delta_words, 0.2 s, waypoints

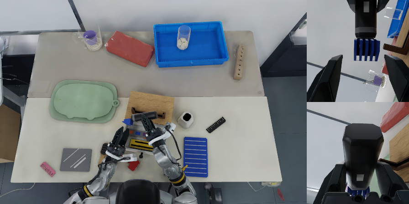R -39 880 270, -43 1 90, 26 96 12, 34. L -115 902 224, 40 -23 89, 25 96 13, 51. Camera 1085, -1 94 35, 100 1 0

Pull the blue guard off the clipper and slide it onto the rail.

R right 1 tipaway 0 close 34 L right 5 down 2 away 10 tipnear 1 open 1
